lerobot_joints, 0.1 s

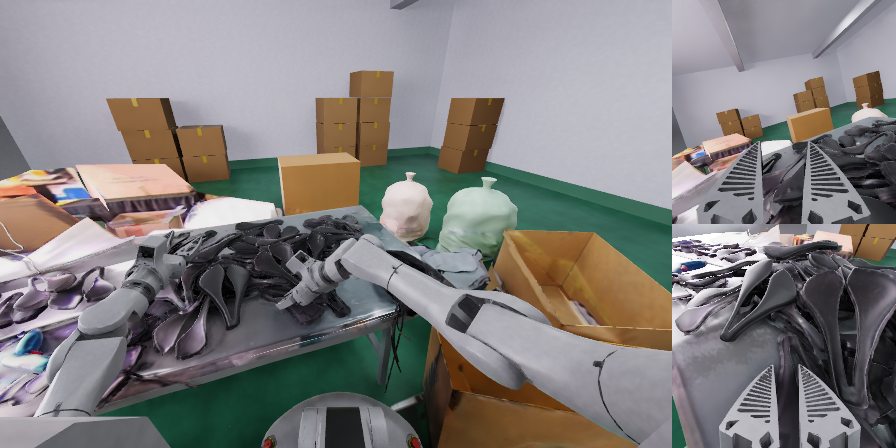R joints -43 -5 -49 -68 11 -46 32, 359 186 24, 31 62 -72, 90 -44 0, 36. L joints 91 17 -22 -97 -4 4 -15, 422 480 227, 100 9 -1, 8 -96 -26, 71. Base. Camera -236 22 614, 89 -1 -46, -1 -100 0
{"right_j1.pos": -42.6, "right_j2.pos": -4.9, "right_j3.pos": -49.5, "right_j4.pos": -67.7, "right_j5.pos": 10.8, "right_j6.pos": -46.1, "right_j7.pos": 31.9, "right_grip.pos": 30, "left_j1.pos": 90.9, "left_j2.pos": 17.4, "left_j3.pos": -21.5, "left_j4.pos": -97.5, "left_j5.pos": -4.0, "left_j6.pos": 3.9, "left_j7.pos": -14.6, "left_grip.pos": 59, "forward.pos": 0.0, "left.pos": 0.0, "turn_left.pos": 0.0}

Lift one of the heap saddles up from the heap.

{"right_j1.pos": -42.6, "right_j2.pos": -4.7, "right_j3.pos": -49.6, "right_j4.pos": -67.1, "right_j5.pos": 10.8, "right_j6.pos": -45.6, "right_j7.pos": 31.9, "right_grip.pos": 31, "left_j1.pos": 90.9, "left_j2.pos": 17.4, "left_j3.pos": -21.5, "left_j4.pos": -97.5, "left_j5.pos": -4.0, "left_j6.pos": 3.9, "left_j7.pos": -14.6, "left_grip.pos": 59, "forward.pos": -0.1, "left.pos": 0.0, "turn_left.pos": 0.0}
